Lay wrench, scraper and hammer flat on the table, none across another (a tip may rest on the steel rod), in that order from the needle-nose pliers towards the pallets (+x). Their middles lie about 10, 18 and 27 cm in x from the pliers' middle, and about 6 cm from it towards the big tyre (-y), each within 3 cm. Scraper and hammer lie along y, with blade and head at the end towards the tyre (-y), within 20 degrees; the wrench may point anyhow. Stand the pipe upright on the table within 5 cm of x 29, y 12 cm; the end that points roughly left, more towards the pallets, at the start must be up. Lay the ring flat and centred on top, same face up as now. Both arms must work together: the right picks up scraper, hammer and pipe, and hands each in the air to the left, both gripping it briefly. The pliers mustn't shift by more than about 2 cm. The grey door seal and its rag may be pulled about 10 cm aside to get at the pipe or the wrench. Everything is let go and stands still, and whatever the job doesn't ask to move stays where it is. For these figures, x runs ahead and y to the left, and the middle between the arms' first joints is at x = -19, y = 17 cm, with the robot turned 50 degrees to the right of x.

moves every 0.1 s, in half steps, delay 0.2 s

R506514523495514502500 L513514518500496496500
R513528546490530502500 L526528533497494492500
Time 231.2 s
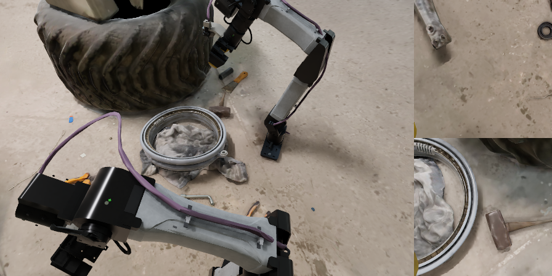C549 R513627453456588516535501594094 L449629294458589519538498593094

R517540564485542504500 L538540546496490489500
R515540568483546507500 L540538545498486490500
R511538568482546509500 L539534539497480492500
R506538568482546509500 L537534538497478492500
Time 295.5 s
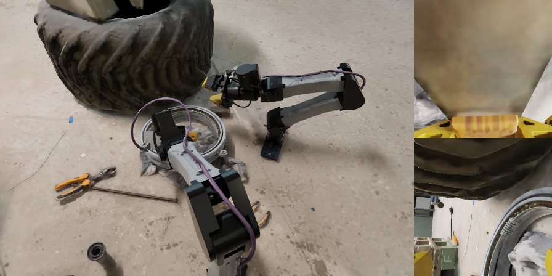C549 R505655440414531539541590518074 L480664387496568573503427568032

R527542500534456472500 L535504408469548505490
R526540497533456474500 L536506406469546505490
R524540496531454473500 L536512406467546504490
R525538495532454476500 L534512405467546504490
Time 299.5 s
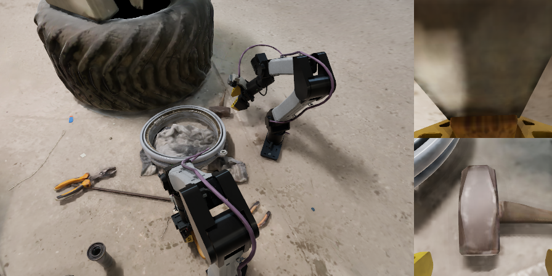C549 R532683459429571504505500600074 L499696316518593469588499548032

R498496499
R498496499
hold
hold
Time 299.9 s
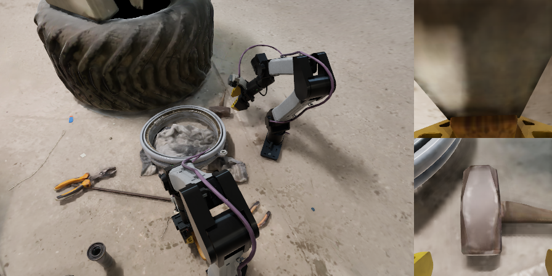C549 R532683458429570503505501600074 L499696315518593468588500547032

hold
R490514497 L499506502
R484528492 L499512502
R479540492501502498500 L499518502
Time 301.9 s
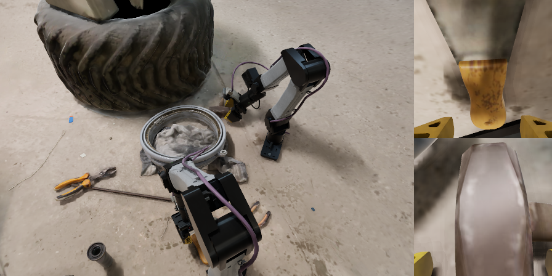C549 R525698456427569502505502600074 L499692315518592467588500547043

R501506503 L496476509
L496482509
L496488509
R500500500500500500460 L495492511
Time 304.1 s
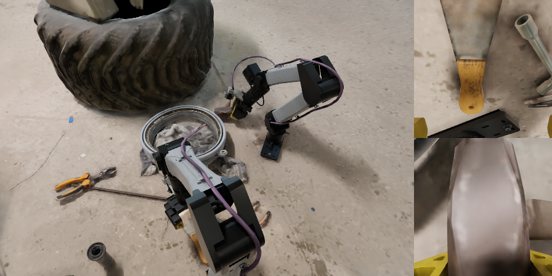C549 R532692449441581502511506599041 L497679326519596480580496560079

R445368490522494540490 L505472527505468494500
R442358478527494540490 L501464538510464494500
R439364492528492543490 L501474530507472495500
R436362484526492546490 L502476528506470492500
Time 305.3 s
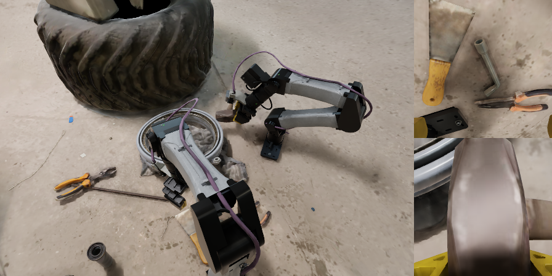C549 R533681432445583508512498599041 L496665337522597498560487579079

R420374521522490560490 L498510508498492495500
R420374521522490560490 L498510508498492495500
R420376521521490557490 L496510507500494496500
R420374494523490556490 L495492520504488497500
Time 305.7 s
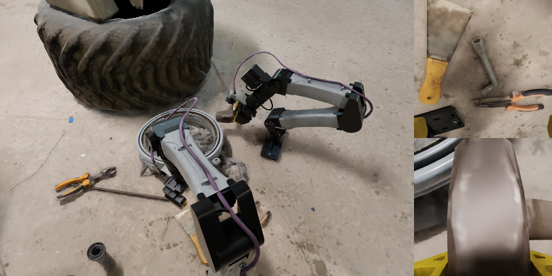C549 R533681432445583508512498599041 L497665337524597498558487580079

R422384468526492555490 L493472532509482500500
R432408448527498549490 L494460544513476502500
R447432454522514542490 L497454541512474499500
R452444472520534537490 L501456538510472498500
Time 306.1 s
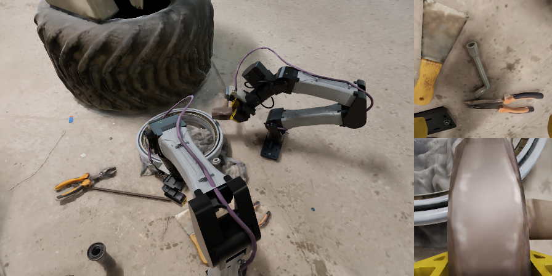C549 R528672424433574503499494600041 L496663341525597502553485584079

R449444486518548540490 L504460538508474497500
R443440489518556545490 L505462538508474497500
R437430487514558552490 L510466543506476496500
R434418481514558558490 L514468547508476497500
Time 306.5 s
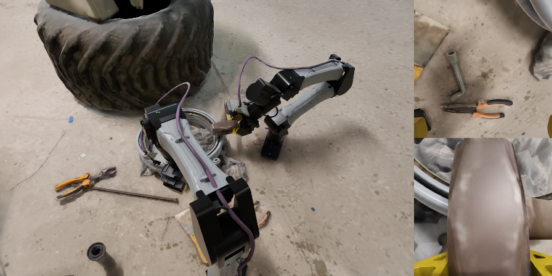C549 R528672407433575498483487598041 L494656347523597513540479589079

R432412475511556563490 L522476551506480496500
R432410471512552566490 L525482553505480498500
R433418469514548567490 L527490558507482499500
R435424470517544569490 L528494561506484501500
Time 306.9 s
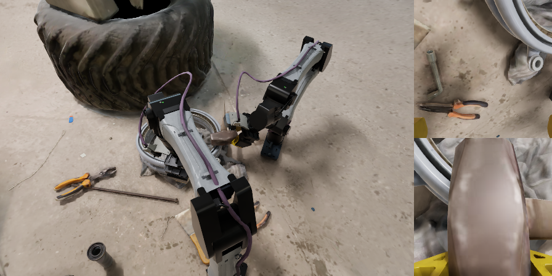C549 R527672395434575507488481597041 L496651354522596519529475592079

R438432472520540568490 L526498564508484502500
R439436470523536570490 L524498568510486503500
R441438475526532569490 L515498550509490504500
R442438487528528570490 L505498534507492504500
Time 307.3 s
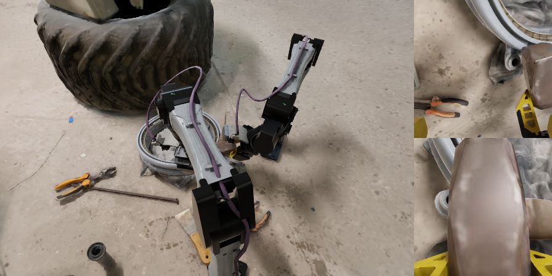C549 R524672381432572513497480598041 L501650361522595521522474594079

R445438504531524569490 L496496521506496505500
R446432527534520566490 L496498516506498505500
R447430534537516565490 L497498514506500505500
R448428537540512564490 L497498514504502504500
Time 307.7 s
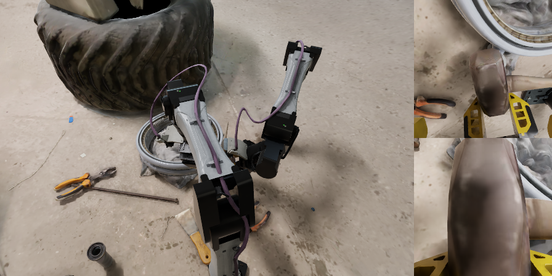C549 R523674369431571517505482598041 L502650365522595523518473595079

R451430536541510565490 L497500510504502506500
R451432536544510564490 L499500506
R452432539544508564490 L498500504
R451430540545508562490
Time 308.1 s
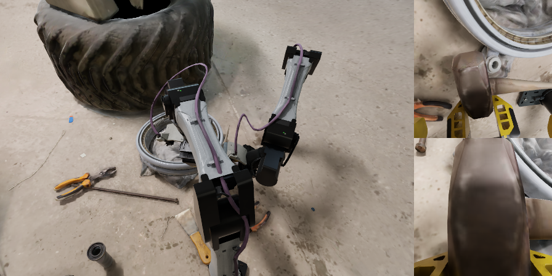C549 R522675366431570518509483598041 L502650366521595525518471594079

R450426542544506564490
R451426540544506564490
R451424545545504562490
R452424552545504562490
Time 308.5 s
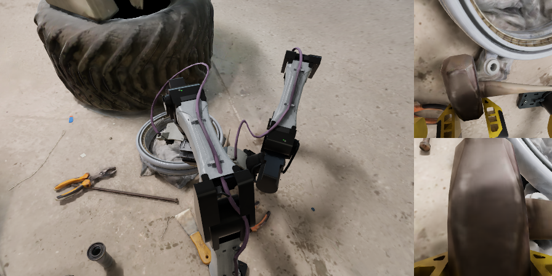C549 R522677363431569520511482598041 L502650367520595525519471594079

R452422556545504562490
R454422557545504562490
R454424557546502561490
R452424556546502561490
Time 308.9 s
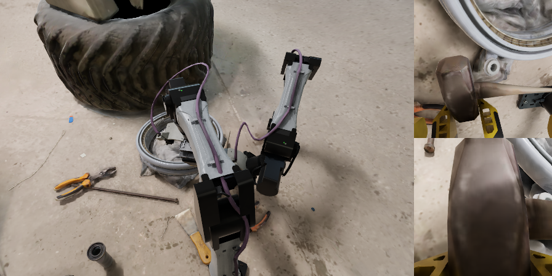C549 R522677362430569520512483598041 L502650367520595525519471594079

R453424555544502560490
R454424548542502559490
R456426543537500556490
R457428537531500555490
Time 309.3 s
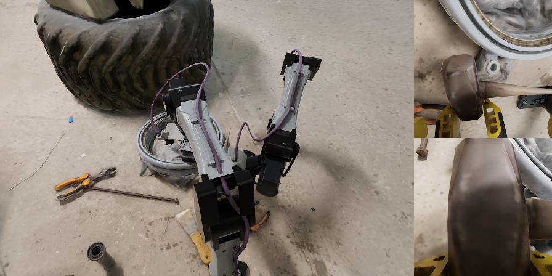C549 R521676364429566524513478597041 L502650367520595525519471594079

R458430526525498553490
R460434522523498549490
R464438518520498546490
R466440514517498542490
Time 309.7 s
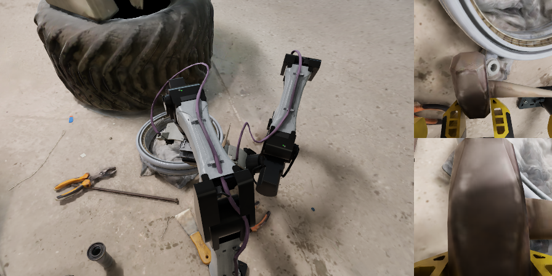C549 R520675367426561529514472595041 L502650367520595525519471594079

R470444512514498538490
R471448508512498535490
R474454507511498532490
R479458505508498529490
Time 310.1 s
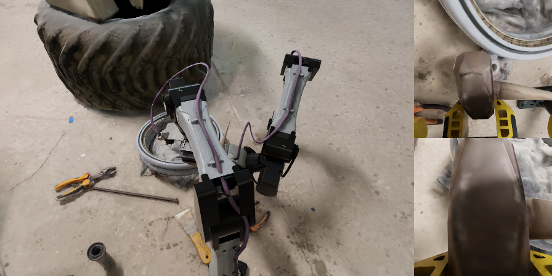C549 R519673368422555530515470594041 L502650367520595525519471594079

R482464505505500525490
R483468503504500520490
R486472502503500517490
R488474501503500517490
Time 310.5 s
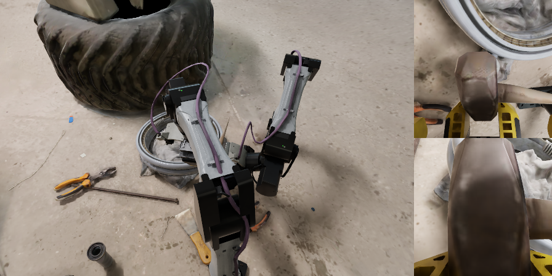C549 R517671369419550531516468593041 L502650367520595525519471594079

R489474499503500517490
R488474501503500517490 L501512503499500497500
R488474501503500517490 L503524504
R488474501503500517490 L504534504500500496500
R488474501503500517490 L504542506
R488476501504500515490 L505538512503500495500
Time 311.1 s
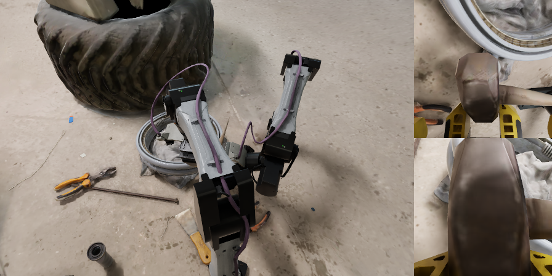C549 R517670369419549531517468593041 L502651367520595524519472594079

R488476501504500515490 L505532516504500496500
R488476501504500515490 L505530516505500494500
R488476501504500515490 L508534515504500493500
R488476501504498515490 L509538513504500493500
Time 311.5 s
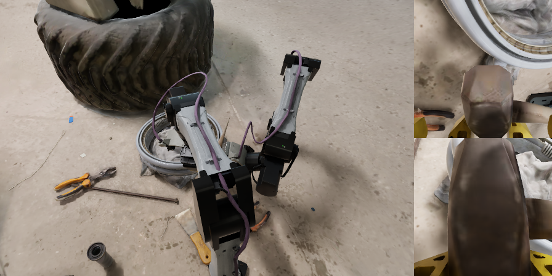C549 R517670369419549531517468593041 L502658367521595523519473595079

R488476501505498513490 L509540513502500492500
R488476501506498514490 L507530513503500495500
R488476501505498513490 L507526513503500495500
R488476501504498515490 L507528513501500494500
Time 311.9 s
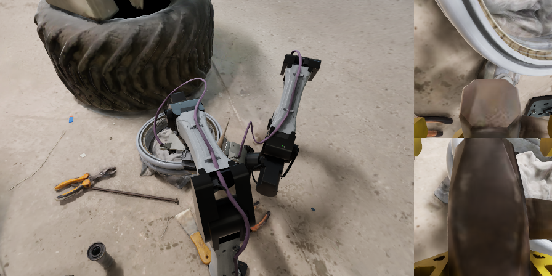C549 R517670369419549531517469593041 L503662368523595523518472594079

R488476501504498515490 L508532511499500493500
R488476501504500515490 L507528508499500493500
R490478502504500515490 L508528506499500493500
R490480502506500514490 L508528506499500493500
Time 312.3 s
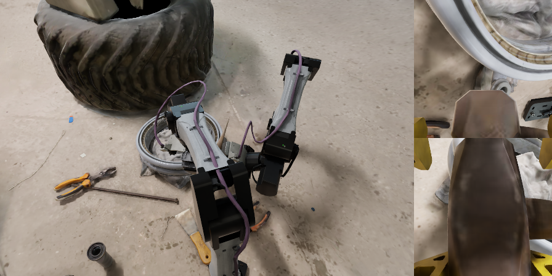C549 R517670368419549531517469594041 L503664369523594524518471594079

R490480502506500514490 L508530506499500493500
R489480504506500514490 L507532508498500495500
R489480504506500514490 L508528506
R489480504506500514490 L506522505
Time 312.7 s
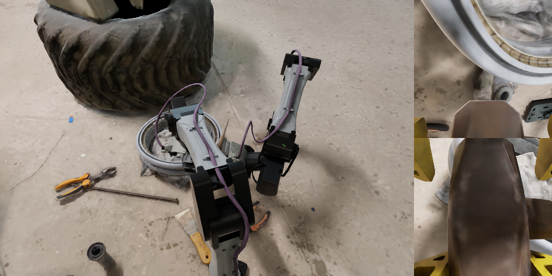C549 R517670368418549531517469594041 L503667369524594525518471594079

R490480502506500514490 L507516504
R490480502505500513490 L508516502
R490480502504500515490 L508516502
R489480504506500514490 L508516502
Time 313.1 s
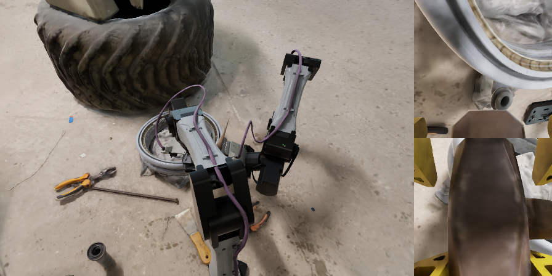C549 R517670368419549531517469594041 L503668370525594525518471594079

R489480504506500514490 L506512501498500495460
R489480504506500514490 L504508502500500496460
R490480502506500514490 L502504501499500497460
R490482502506498514490 L501502498498500499460
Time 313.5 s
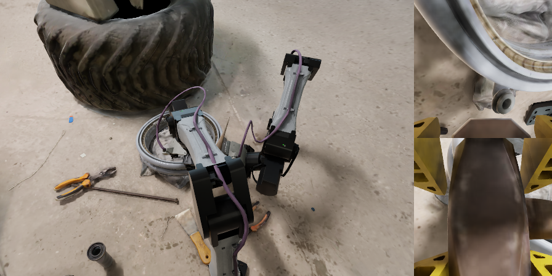C549 R517670368419549531517469594041 L504669370526593524517471594051

R488482501506500514490 L500502496498500499460
R488482501505500513490 L500502496498500499460
R488482501505500513490
R488482501504498515490
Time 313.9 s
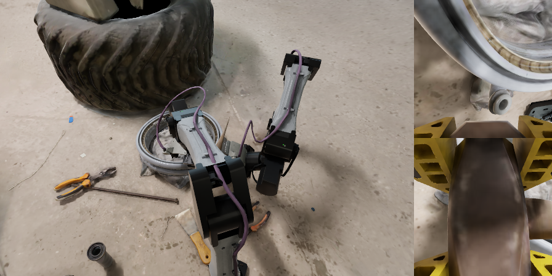C549 R517670368419549531517469593041 L504670371526593525517470594041

R488480501504498515490
R488482501505498513490
R488482501505498513490
R490480502505498513490
R491480500504498515490
R490480502505498513490
R490480502506500514529
R489480504506500514529
R491480504506500514527
R506520510504500491500 L506474510508502497490
R517548511504500478500 L508442524521502497490
R520554510503500472500 L507436530526502497490
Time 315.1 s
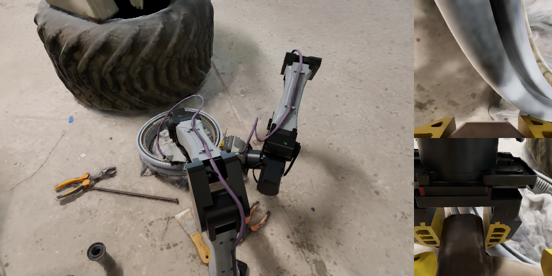C549 R514660367411533531522472593069 L503678367525596514516481597041

R518552509500500473500 L508440529523502498490
R533544501499502475500 L486440520521506497490
R549534491496500476500 L462450508513512497490
R563526486497502479500 L450468489503524499490
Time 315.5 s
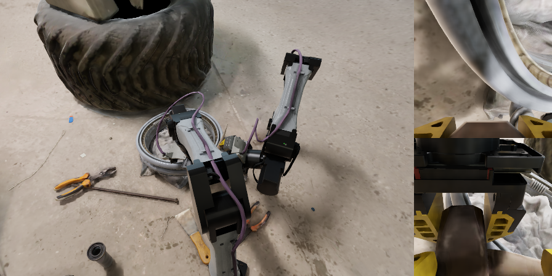C549 R514662368411533532521469593069 L503673369525595519517476596041

R567518482496502480500 L438484467492532503490
R567514486495506482500 L444508450485542504490
R567516495495508482500 L453526441479550503490
R569520501497510483500 L459536435476556504490
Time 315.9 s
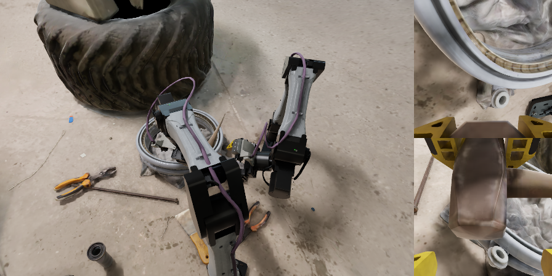C549 R521662365411535529518468593069 L496662369525593526528468590041

R569524505497512483500 L459538430475558505490
R570530508499514484500 L452536429476558508490
R569532510499514484500 L450538426477556511490
R551528514501514485500 L448540421475556514490
